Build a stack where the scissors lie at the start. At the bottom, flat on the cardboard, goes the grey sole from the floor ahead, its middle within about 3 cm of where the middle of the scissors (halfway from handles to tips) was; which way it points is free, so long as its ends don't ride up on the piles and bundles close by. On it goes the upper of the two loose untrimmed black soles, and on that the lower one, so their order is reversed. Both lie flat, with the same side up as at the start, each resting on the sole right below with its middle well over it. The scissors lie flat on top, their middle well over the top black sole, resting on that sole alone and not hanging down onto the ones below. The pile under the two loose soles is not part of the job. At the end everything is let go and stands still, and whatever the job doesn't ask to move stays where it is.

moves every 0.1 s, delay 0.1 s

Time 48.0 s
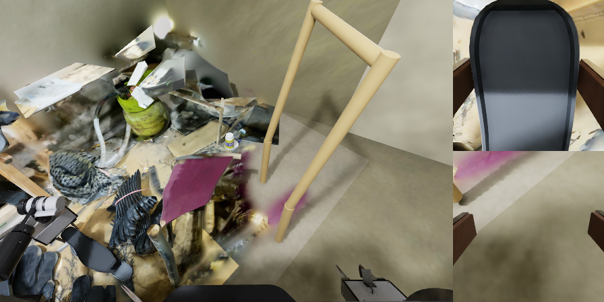C548 R600707304501568573600500500074e614634168 L321742345492600505549499587059e352655261 E500548

L501512500500499500490
L500513500
L500513500
L501510500500499500490
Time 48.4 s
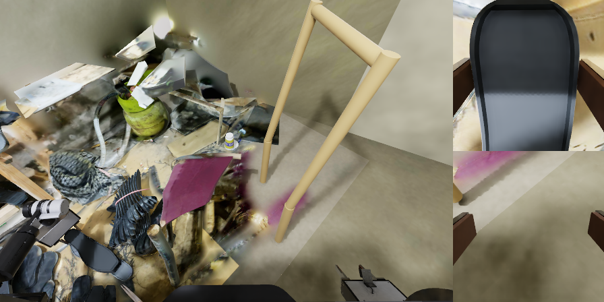C548 R600707304501568573600500500074e614634168 L321749345492600505548499588059e353655262 E500548

L501507500
L500505500
L500502500
L501500500500500500515
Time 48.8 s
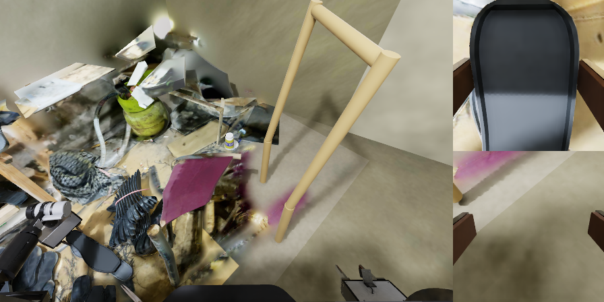C548 R600707304501568573600500500074e614634168 L321751345492600505547499588059e354655263 E500548

L500500500500500500515
L500500500500500500509
hold
hold
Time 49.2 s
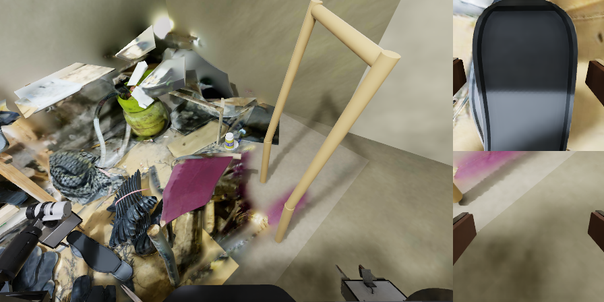C548 R600707304501568573600500500074e614634168 L321751345492600505547499588075e354655263 E500548

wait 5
L500492500
L500485500
L508485495
L515487489
L527493480500501500488
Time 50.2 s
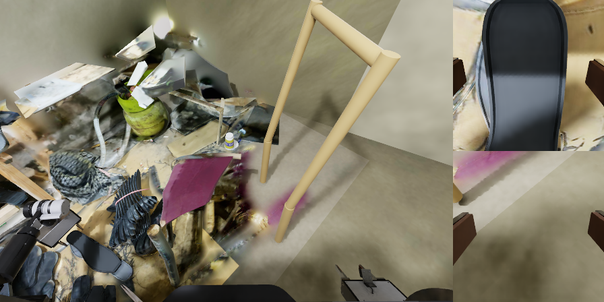C548 R600707304501568573600500500074e614634168 L324745343492600505547499588075e355657259 E500548

L538497473500501500488
L544500468500501500484
L547499467500502500487
L548499465500502500484
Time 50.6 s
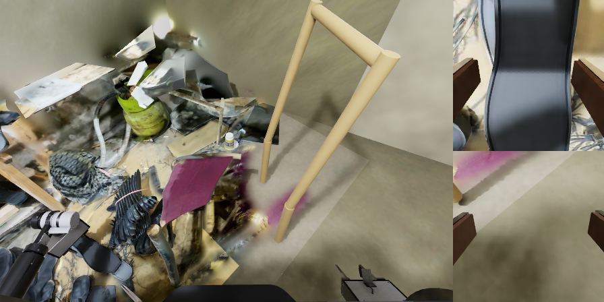C548 R600707304501568573600500500074e614634168 L343743330491599506550499587054e366662243 E500548

L548499465500502500487
L548498466499502500495
L548498466
L548498466500501500500
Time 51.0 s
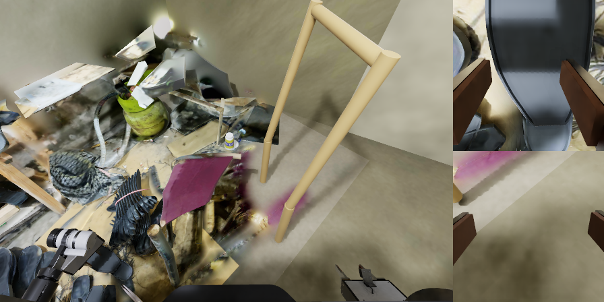C548 R600707304501568573600500500074e614634168 L362742317491599506552500586042e378663229 E500548

L548498466
L549498465500502500500e535493465
L549498465
L548499465500501500500
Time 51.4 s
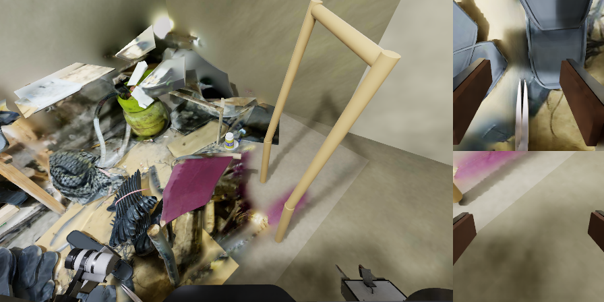C548 R600707304501568573600500500074e614634168 L385741301490599507554500584042e393661212 E500548

L548498466500502500500
L544498468e506490473
L539498471499501500500e496492478
L526499480
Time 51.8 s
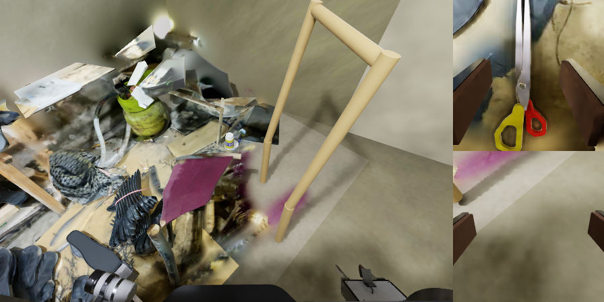C548 R600707304501568573600500500074e614634168 L403740289490599507555500583042e400657201 E500548

L517499487
L508499493e492499496
L502500498e488502500
hold
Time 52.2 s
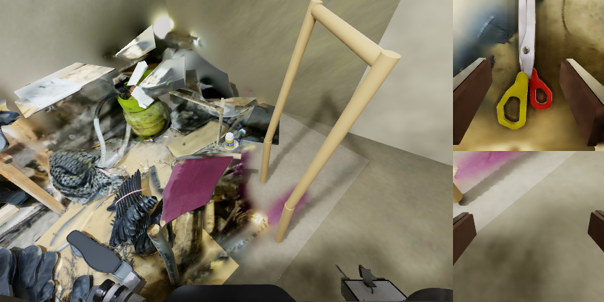C548 R600707304501568573600500500074e614634168 L409740284490599506556500583042e400656198 E500548

hold
hold
L500507500499501499500
L500515500498501497500
L499526500497502495500e477506512
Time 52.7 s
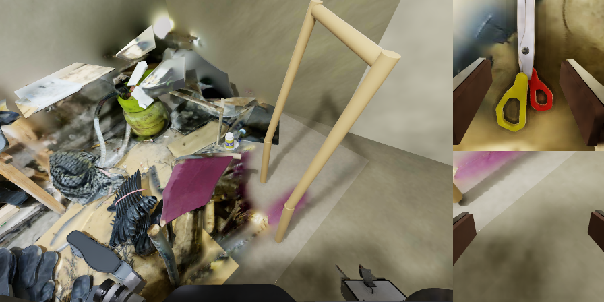C548 R600707304501568573600500500074e614634168 L409742284492600505556500583042e397657199 E500548

L499536499496502493500e472508517
L497532500497501496500
L497526500
L499517500
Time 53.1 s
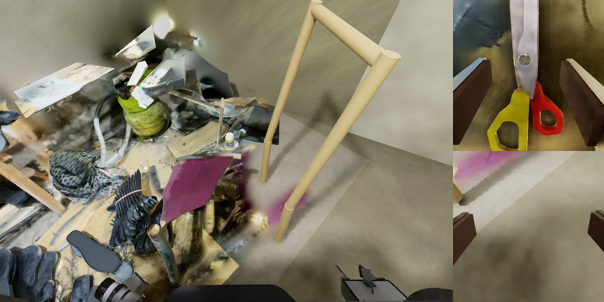C548 R600707304501568573600500500074e614634168 L409756284499600501558500581042e390659204 E500548

L499509500
L500504500
L500502500
L500501500500500500460
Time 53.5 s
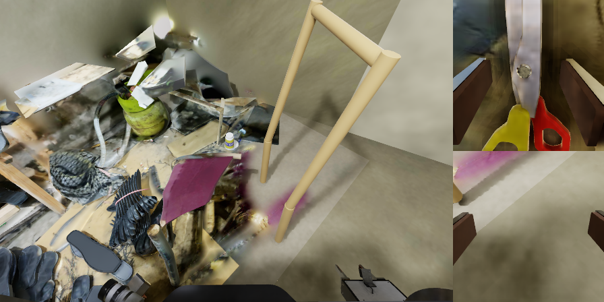C548 R600707304501568573600500500074e614634168 L409760284499600501558500581042e390660205 E500548

L500500500500500500460e494500501
L500500500500500500481e494500501
L500500500500500501484
L500500500500500500484
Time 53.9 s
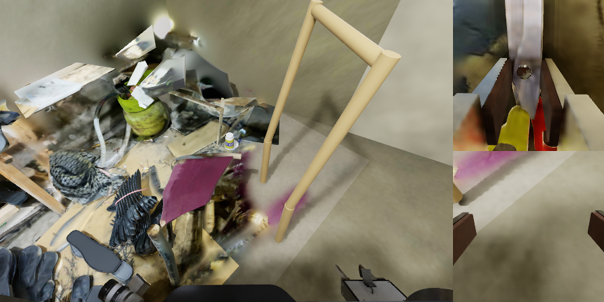C548 R600707304501568573600500500074e614634168 L409760284498600501558500581017e389660206 E500548

L500500500500500500484
L500495500
L500490500
L498483502
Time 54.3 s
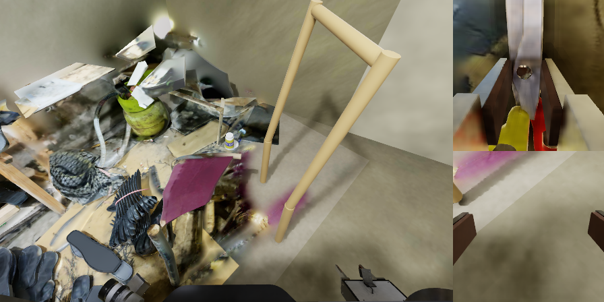C548 R600707304501568573600500500074e614634168 L409758284498600501558500581017e389660205 E500548

L496477503
L495483504
L495489504
L497494503
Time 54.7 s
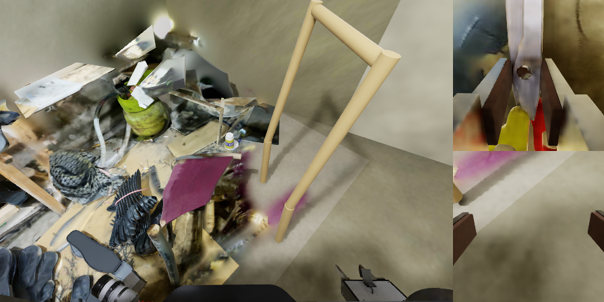C548 R600707304501568573600500500074e614634168 L407751285498600501558500581017e388659205 E500548

L499499501
hold
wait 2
L494498505
L487497510500499500490
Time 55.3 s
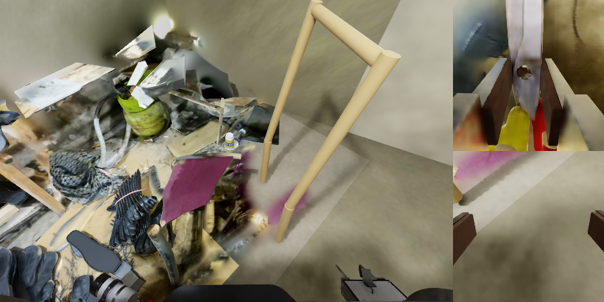C548 R600707304501568573600500500074e614634168 L406750286498600501558500581017e387660205 E500548

L474496519501498500490
L464495526501497501490
L458494531501497501490
L455494534501497501490
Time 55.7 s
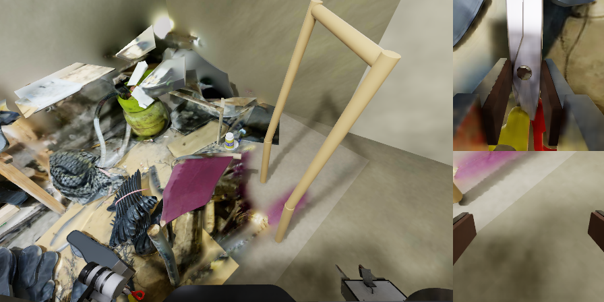C548 R600707304501568573600500500074e614634168 L394748295498600502555500583017e381661212 E500548

L453493535501496502490e483504529
L454493535501496501490e484503531
L455493535500496501490
L454492535500497501490
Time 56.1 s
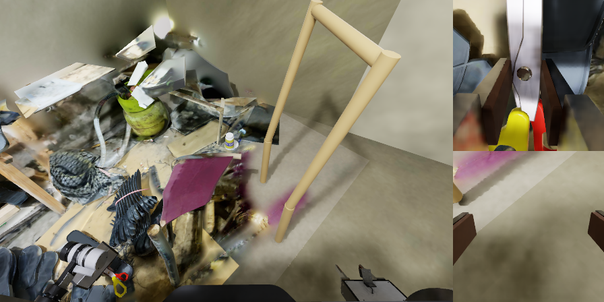C548 R600707304501568573600500500074e614634168 L374746309496600502550500586017e372662224 E500548

L454492536501497501490
L453493536501496501490
L457495532501496501490
L461496529501496501490
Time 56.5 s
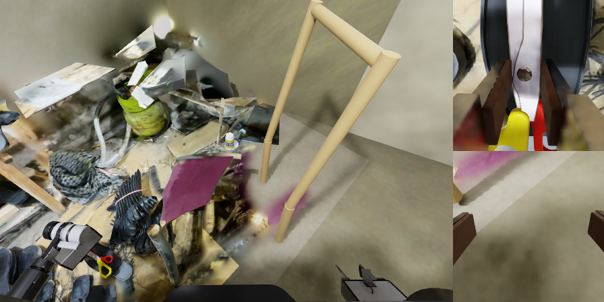C548 R600707304501568573600500500074e614634168 L351743326495600502545500589017e362661239 E500548

L474506519
L486515511
L494514504
L498509501
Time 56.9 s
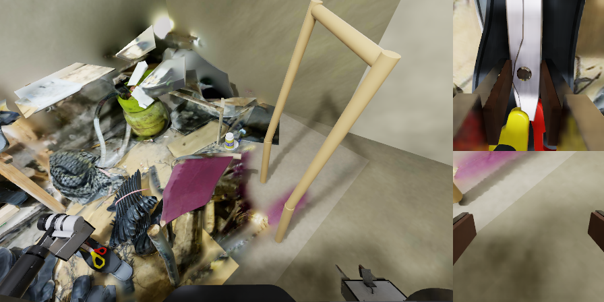C548 R600707304501568573600500500074e614634168 L344747331495600503543500590016e358660246 E500548

L499505500
hold
L500500500500500501514
L500500500500500501512
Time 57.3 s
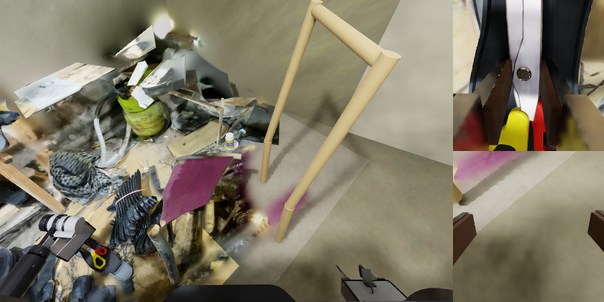C548 R600707304501568573600500500074e614634168 L343749332494600503543500590020e358660247 E500548

hold
hold
hold
hold
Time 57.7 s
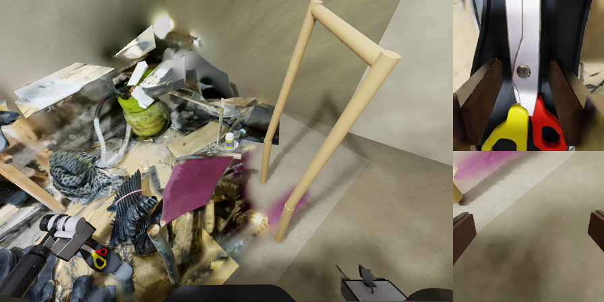C548 R600707304501568573600500500074e614634168 L343749332494600503543500590029e358660247 E500548

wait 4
L500493500
L500487500
L500475500
L501464500501500501500
L501455500504500506500
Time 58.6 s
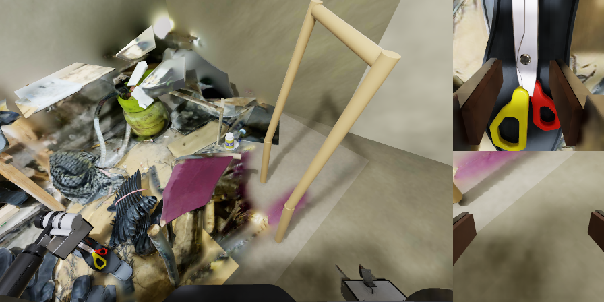C548 R600707304501568573600500500074e614634168 L344740331493600503543500590028e358660245 E500548

L501449499505500510500
L502449498505500510500
L503447499505500509500
L503453498504501508500
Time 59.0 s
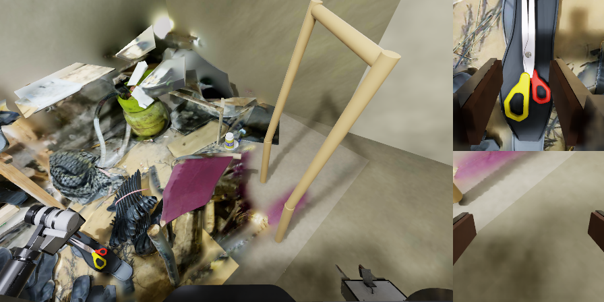C548 R600707304501568573600500500074e614634168 L344718331479597509543500590028e359661241 E500548

L502459500504501507500e512503500
L501472500503500505500e514504501
L502483500502500503500
L501492500
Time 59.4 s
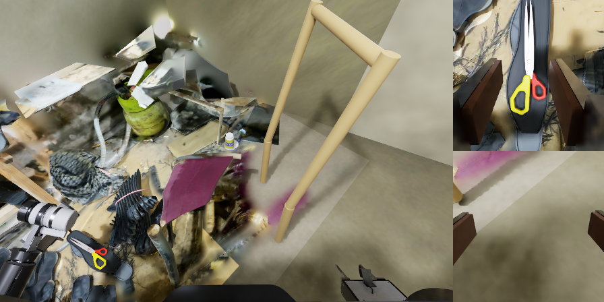C548 R600707304501568573600500500074e614634168 L345702330470594514543500590028e362662241 E500548

L500498501
hold
hold
hold
